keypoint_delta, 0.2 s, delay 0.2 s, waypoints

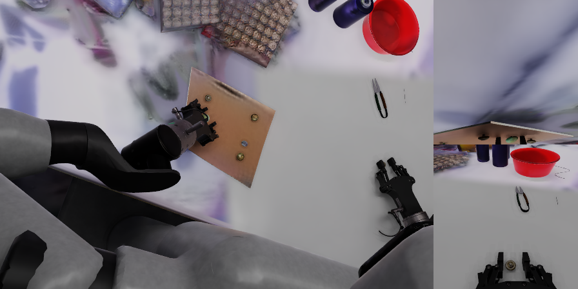R 755 854 67, -19 38 91, 98 -1 20, 27. L 276 848 156, 57 73 36, -53 0 85, 29. Camera 867, 33 94 11, 94 -33 0

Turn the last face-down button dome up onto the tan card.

R499501498510501502485502497 L500500501498499504503499496
